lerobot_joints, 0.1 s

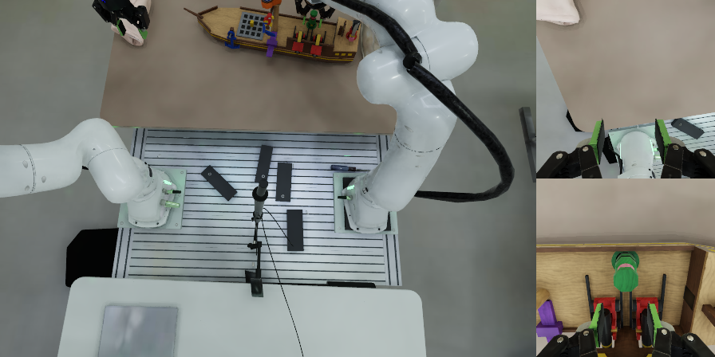R joints 53 18 -35 -103 11 116 26, 572 -171 115, 0 0 -100, -16 -99 0, 52. L joints -54 -41 38 -132 23 96 -17, 387 381 252, 0 0 -100, -17 -98 1, 60. Camera -240 -26 1003, 25 0 -97, 3 -100 1
{"right_j1.pos": 53.4, "right_j2.pos": 17.9, "right_j3.pos": -35.0, "right_j4.pos": -103.0, "right_j5.pos": 11.4, "right_j6.pos": 115.9, "right_j7.pos": 26.0, "right_grip.pos": 60, "left_j1.pos": -54.5, "left_j2.pos": -41.0, "left_j3.pos": 38.2, "left_j4.pos": -131.6, "left_j5.pos": 23.5, "left_j6.pos": 95.7, "left_j7.pos": -16.8, "left_grip.pos": 69}

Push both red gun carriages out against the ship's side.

{"right_j1.pos": 52.8, "right_j2.pos": 19.0, "right_j3.pos": -34.3, "right_j4.pos": -104.4, "right_j5.pos": 12.2, "right_j6.pos": 118.2, "right_j7.pos": 25.4, "right_grip.pos": 59, "left_j1.pos": -54.5, "left_j2.pos": -41.0, "left_j3.pos": 38.2, "left_j4.pos": -131.6, "left_j5.pos": 23.5, "left_j6.pos": 95.7, "left_j7.pos": -16.8, "left_grip.pos": 69}
